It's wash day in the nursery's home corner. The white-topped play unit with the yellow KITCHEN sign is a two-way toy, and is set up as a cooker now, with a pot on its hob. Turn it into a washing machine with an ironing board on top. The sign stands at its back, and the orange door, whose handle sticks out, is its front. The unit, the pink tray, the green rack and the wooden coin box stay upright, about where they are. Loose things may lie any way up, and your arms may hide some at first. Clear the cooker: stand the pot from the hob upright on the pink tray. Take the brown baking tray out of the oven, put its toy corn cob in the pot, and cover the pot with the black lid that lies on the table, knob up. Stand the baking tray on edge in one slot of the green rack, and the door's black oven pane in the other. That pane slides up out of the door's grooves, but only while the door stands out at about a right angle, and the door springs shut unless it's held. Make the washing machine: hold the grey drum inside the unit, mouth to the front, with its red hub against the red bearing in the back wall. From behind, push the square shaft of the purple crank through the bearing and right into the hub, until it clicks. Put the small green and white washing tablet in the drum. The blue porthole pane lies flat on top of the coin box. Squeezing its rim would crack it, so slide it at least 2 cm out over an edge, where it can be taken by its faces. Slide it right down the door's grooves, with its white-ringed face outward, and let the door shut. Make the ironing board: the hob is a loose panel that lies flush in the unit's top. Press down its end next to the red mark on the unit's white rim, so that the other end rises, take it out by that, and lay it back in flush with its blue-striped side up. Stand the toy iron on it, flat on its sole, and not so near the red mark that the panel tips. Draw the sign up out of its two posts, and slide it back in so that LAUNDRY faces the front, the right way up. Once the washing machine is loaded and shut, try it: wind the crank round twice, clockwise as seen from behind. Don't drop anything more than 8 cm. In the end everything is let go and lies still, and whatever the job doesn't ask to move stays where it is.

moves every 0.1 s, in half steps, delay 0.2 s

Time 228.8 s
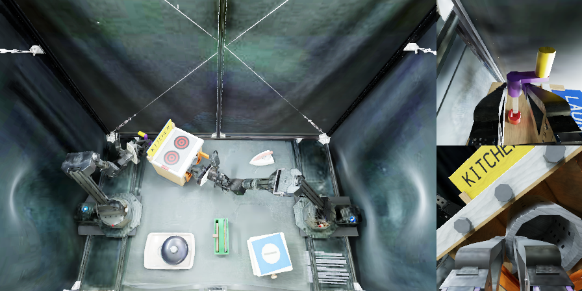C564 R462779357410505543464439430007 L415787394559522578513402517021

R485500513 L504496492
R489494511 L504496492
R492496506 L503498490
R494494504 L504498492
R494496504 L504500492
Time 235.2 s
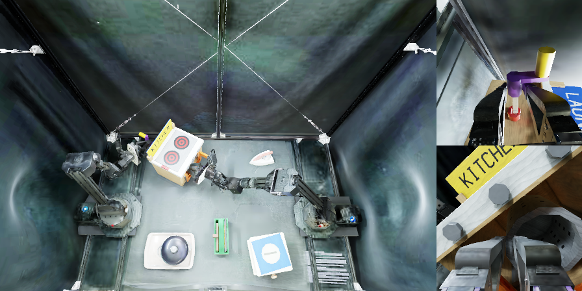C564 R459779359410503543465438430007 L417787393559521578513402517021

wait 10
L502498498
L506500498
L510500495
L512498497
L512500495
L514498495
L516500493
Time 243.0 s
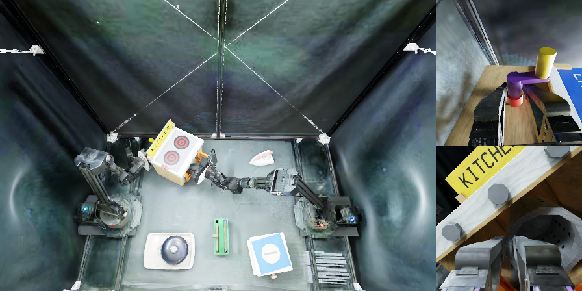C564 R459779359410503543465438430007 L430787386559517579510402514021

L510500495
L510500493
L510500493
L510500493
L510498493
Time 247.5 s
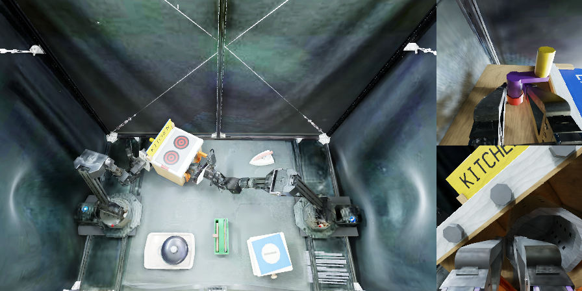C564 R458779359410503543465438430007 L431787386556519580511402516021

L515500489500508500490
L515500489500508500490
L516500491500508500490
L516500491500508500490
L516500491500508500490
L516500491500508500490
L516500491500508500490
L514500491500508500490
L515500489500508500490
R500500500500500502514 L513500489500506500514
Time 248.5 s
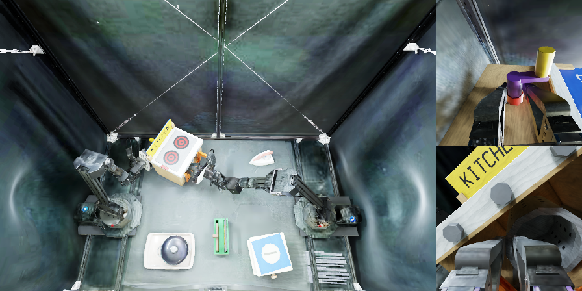C564 R458779359410503543465438430007 L431787386557519580511402516021

R500504500 L513500489500506500500
R500504500 L514500491500506500517
R500508500498500500493 L504500496500502500508
R500510500
R500512500500500500504
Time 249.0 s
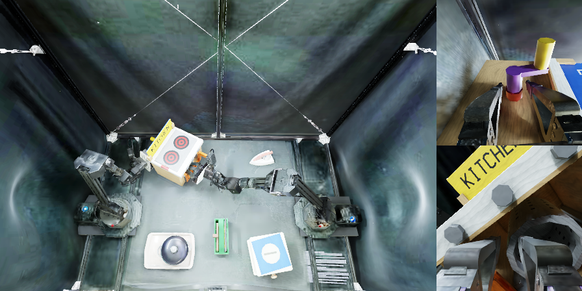C564 R458778359410503543465438429017 L433787385559519578511402515039

R518512491500500500505 L487496483
R535514482 L476492467
R557512477 L466484464
R567502474 L458480468504496500500
R587500473504488496500 L436448495514494493500
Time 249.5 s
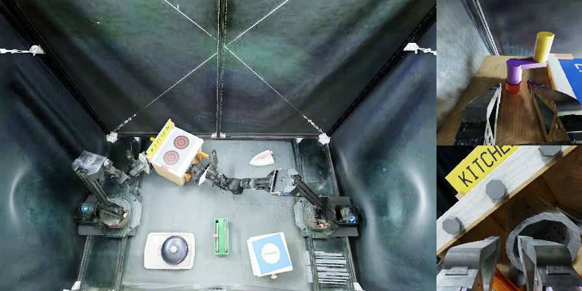C564 R463780358410503544464439430018 L431786379560519577512402515039

R603506475509478487500 L419416518525492487500
R627512485519466477500 L407404523531494488500
R648516498526458471500 L409410513530500494500
R658520496528454466506 L426416498528518507500
R660524490528450464506 L439424487527532519500
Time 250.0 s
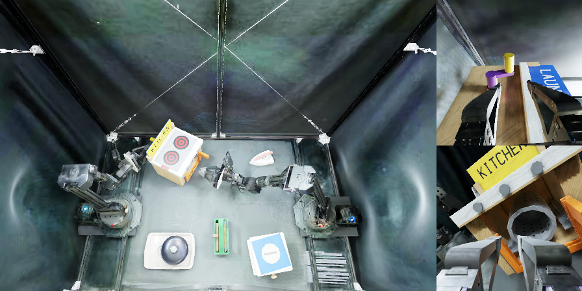C564 R485779352404508525474451417018 L415771380559503581504400501039

R657528480526450463507 L463450476518548533500
R655532478526450463500 L482472471508556542500
R655534476524450463506 L493492472499558550500
R657534478524450461500 L491500476495556552500
R661534478524450461506 L487504487493552556500
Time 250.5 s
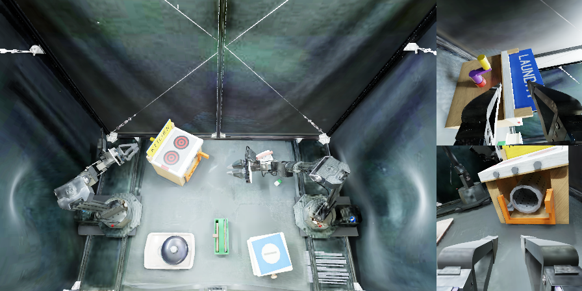C564 R518780350405530494499478402028 L410761373583511554522403486039

R661532478522450461500 L488502495495550560500
R661532478522450461500 L490494505497546564500
R659528480520450461500 L489486515501544566500
R655524482520450463500 L494466532510538568495
R655522484520452463500 L500452544516536567495
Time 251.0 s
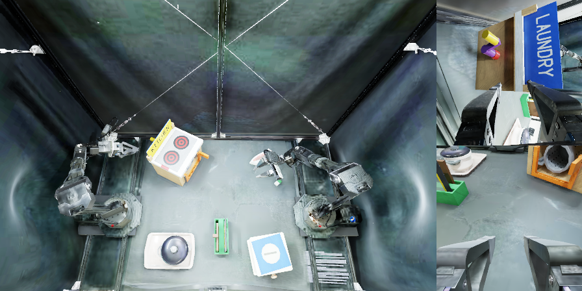C564 R553784347424559471534498406033 L408762369584552518555419478039

R631528485516458469500 L523422551525530563500
R610534490513466473500 L541398552533526558500
R564548491503482484500 L563382527526520543500
R528558495496494492500 L580378500518514529500
R507548490490500497500 L569412480496512534500
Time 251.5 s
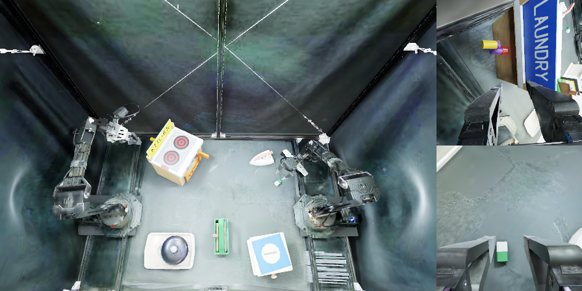C564 R578788346448578465560504420033 L413750375558581508575450457035

R503532486488502499500 L555442473480512547500
R501522486488504499500 L548464491483510563500
R501518484488502499500 L547468510494508570500
R501518484488504499500 L547476520505504560500
R501518484488504501500 L545484522513500549500
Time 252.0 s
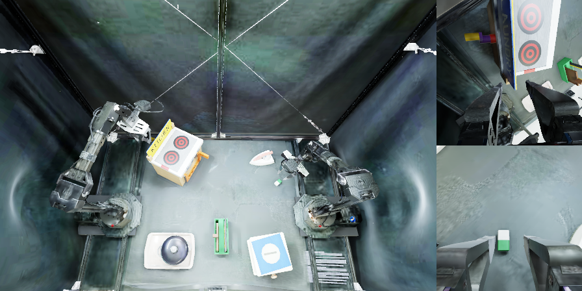C564 R581792347450580466562505421033 L427736369519598493585480452035

R501518484488504499500 L529508521513498527500
R501516484488504501500 L515530517511498509500
R501516486488504501500 L505524516508496500500
R501516486488502499500 L501510514506496498500
R501516486488504499500 L503498510504496496500
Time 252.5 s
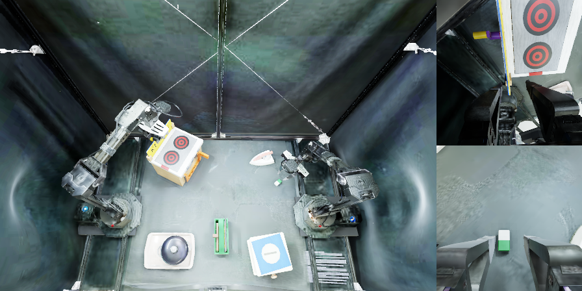C564 R581792347450579466562505422033 L432739370497600496587501450035

R501516486488504499500 L503494510504496496500
R501516486488502499500 L503494510504496496500
R499516486488504501500 L501494510506496496500
R499516486488504501500 L501494512506496498500
R501516486488504499500 L501494512506496498500
R501516486488504499500 L501494510506496498500
R501516486488502499500 L503492510504496496500
R501516486488502499500 L503492510504498496500
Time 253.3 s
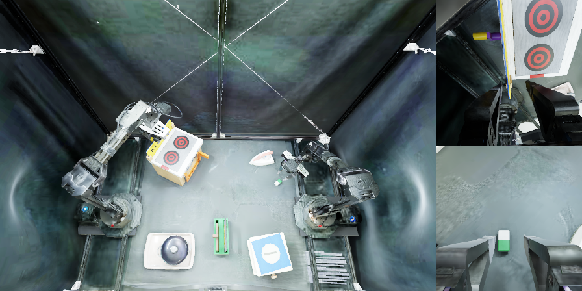C564 R580792347450579466562505421033 L432740371496600496587501450035

R501516486488502499500 L503492510506498496500
R501516486488502499500 L503494510506496496500
R501516486488502499500 L503492512506496496500
R499516486488504501500 L501492510504498496500
R499516486488504501500 L501492510504498496500
R501516486488504499500 L501492510506496498500
R501516486488502499500 L501492512506496498500
R501516486488502499500 L501492510506498496500
R501516486488502499500 L503492510506498496500
R501516486488504499500 L503492510506496496500
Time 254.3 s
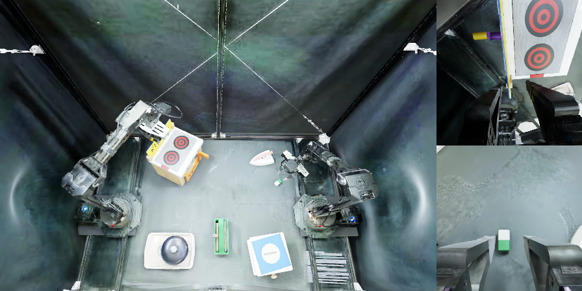C564 R581792347450580466562505422033 L432740371497600496587501450035

R499516486488504501500 L503492510506496496500
R499516486488504501500 L503492510506498496500
R501514486488504499500 L503492510504498496500
R501516486488502499500 L503492510506498496500
R501516486488502499500 L503492510506496496500
R501532480484504499500 L495506520510494493500
R501550476482504499500 L487522529516490491500
R501560474482504499500 L487532527516490491500
R501562476482504499500 L491532520512492493500
R501546478484504499500 L497518514508496496500
R501542480486504499500 L497510512508496496500
R501542480488504501500 L497508512508496496500
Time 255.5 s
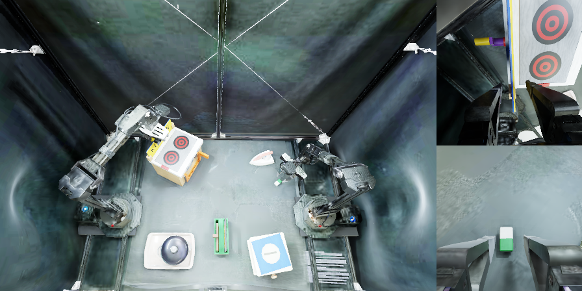C564 R581800346450578463561502421033 L431748373499600500588501452035

R501540478488504501500 L497506512506496496500
R501536478488504499500 L499500512506496496500
R501534480488504499500 L499494512506496496500
R501530480488504499500 L499490512506496496500
R501524478486504499500 L499490512506496496500
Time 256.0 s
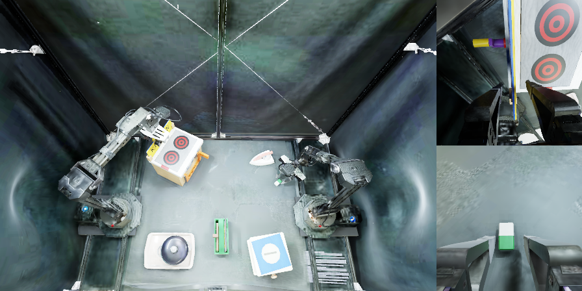C564 R581805346450578464561502421033 L431751373499600500588501452035

R501518478486502499500 L499490512506496496500
R501512482490502499500 L499490512506496496500
R501508488492502500500 L499490512506496496500
R500504492496500500500 L499490512506496496500
R500504492 L501490510506496496500
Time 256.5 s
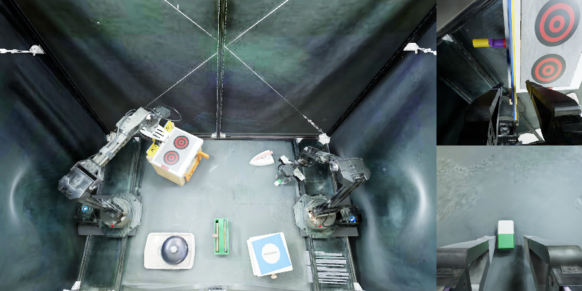C564 R581806346450578463561502421033 L431751373499600500588501453035

R501506488494502498500 L500492508
R501510488492502498500 L502494504
R499510488492502498500 L502494504
R499510486490502501500 L500494504
R501512486490502499500 L500494504
